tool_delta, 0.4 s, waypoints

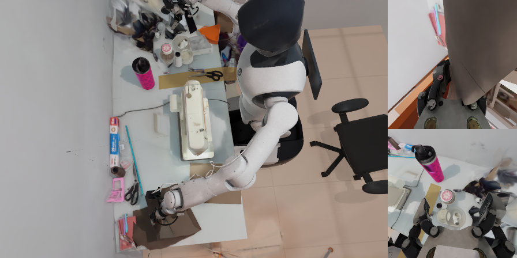R -156 1126 983, -75 54 -38, -45 2 89, 120. L -202 1291 -89, -52 75 -41, 77 62 14, 9. Camera 1435, 0 96 29, 100 0 0

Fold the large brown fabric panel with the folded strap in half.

L498499504501500500491
